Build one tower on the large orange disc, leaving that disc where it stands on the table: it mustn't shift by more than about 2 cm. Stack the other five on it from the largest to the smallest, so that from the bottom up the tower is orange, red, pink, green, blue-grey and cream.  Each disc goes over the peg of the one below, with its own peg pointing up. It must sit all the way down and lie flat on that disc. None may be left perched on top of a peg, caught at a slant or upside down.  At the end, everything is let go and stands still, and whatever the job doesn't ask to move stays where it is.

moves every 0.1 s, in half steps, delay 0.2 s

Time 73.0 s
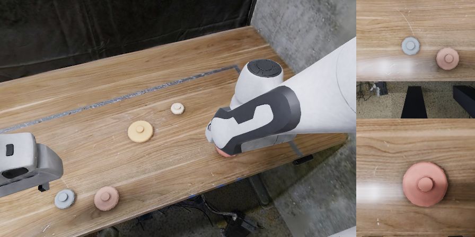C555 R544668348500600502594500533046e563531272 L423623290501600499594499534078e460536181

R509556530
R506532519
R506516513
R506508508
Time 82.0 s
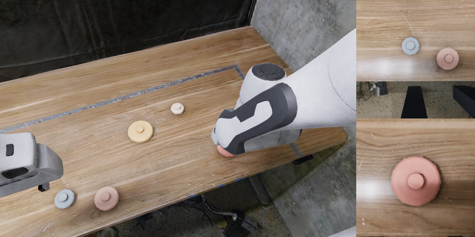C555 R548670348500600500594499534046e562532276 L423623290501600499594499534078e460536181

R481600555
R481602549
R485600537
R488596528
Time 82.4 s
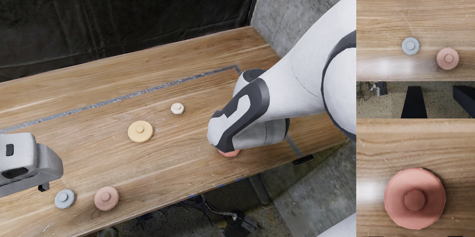C555 R546681353501600500594499533046e557537289 L423623290501600499594499534078e460536181

R494576523
R495558520
R498536518
R496522518
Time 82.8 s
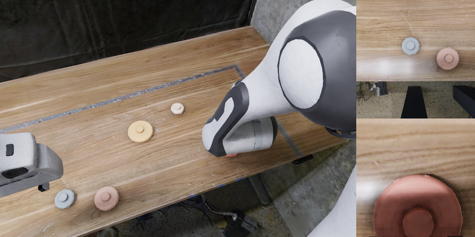C555 R546692355502600499594499534046e554543300 L423623290501600499594499534078e460536181

R497512516
R495510513
R496510511
R496510511
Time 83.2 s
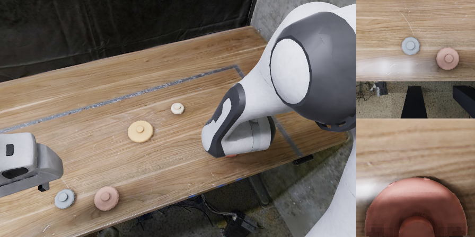C555 R546693356502600499594499534046e553545302 L423623290501600499594499534078e460536181

R496510511
R496510511
R496510511
R496510511
R497510509
R500508506
R499506502
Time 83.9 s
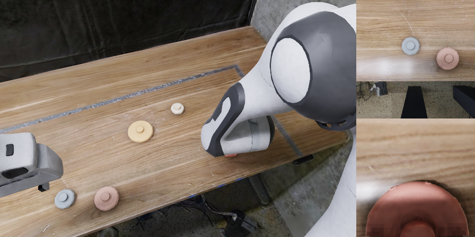C555 R545694357500600500594500534046e553546303 L423623290501600499594499534078e460536181

hold
hold
hold
hold
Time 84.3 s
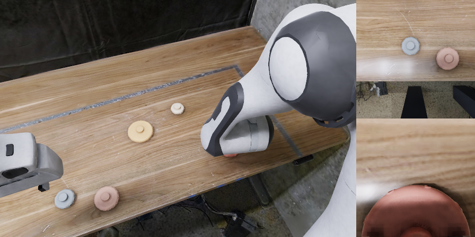C555 R545695357500600500594500534046e554547304 L423623290501600499594499534078e460536181

hold
R500494500 L500500500500500500468
R500490500 L500500500500500500468
R500490500 L500500500500500500483
R500490500 L500500500500500500505
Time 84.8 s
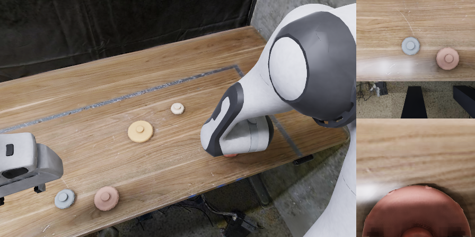C555 R545695357500600500594500534046e554547304 L423623290501600499594499534041e460536181

R501490498498498499474 L500500500500500500505
R501490498498498499474
R501490498498498499488
R501490496498500499494
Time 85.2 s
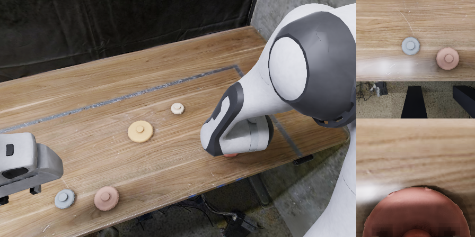C555 R545695357500600501594500535027e554547304 L423623290501600499594499534045e460536181

R501490496498500499494
R501490496498500499494
R501478496498500499474 L505512504
R499464496 L510526508
R481438500 L522556516
R466416501 L536584525
